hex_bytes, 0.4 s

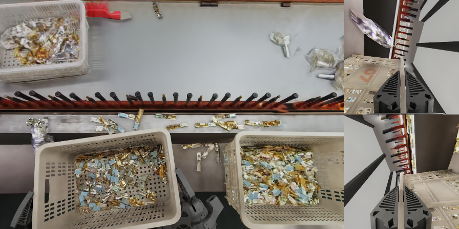R 34 734 -28, -46 -7 88, -21 98 -3, 16. L -498 733 -110, 19 -6 98, -20 -98 -2, 16. Camera 1004, 2 96 27, 100 -2 0

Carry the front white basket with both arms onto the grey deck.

7AA67581B7F88007FDFFF7AD98E81B800800800FFF
